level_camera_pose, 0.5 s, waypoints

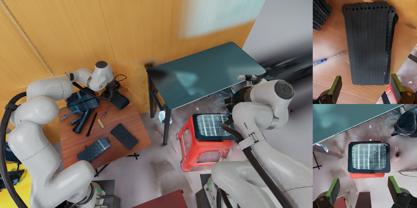R 410 751 523, -4 88 47, 100 2 5, 91. L -327 1033 789, -1 100 9, 61 -6 79, 91. Camera 1140, -1 82 57, 100 1 0
R603688381496588547600502505091 L418758447499600509561494579091

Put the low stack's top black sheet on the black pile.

L416761450495600508562497579091
